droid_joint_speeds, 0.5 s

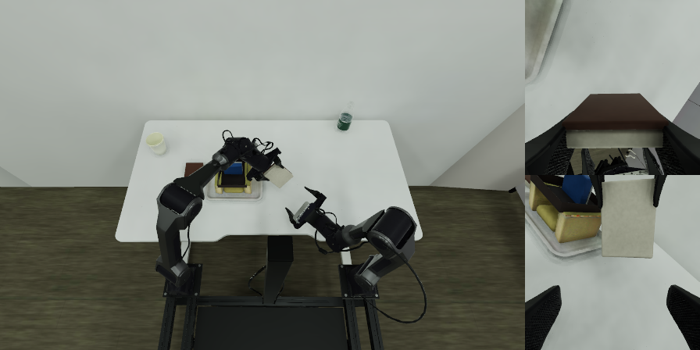R joints 46 96 -11 15 -58 -32, 262 -98 113, 79 51 -36, 62 -65 45, 99. L joints -32 111 -90 -29 53 -47, 355 -8 161, 10 -54 -83, 46 -72 52, 65. Camera -161 32 1033, 50 0 -87, 1 -100 1

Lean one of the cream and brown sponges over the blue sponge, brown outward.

[-0.01, -0.12, 0.03, 0.02, 0.11, -0.01, 0.00, 0.10, -0.03, -0.17, 0.32, -0.01, 0.28, 0.76]
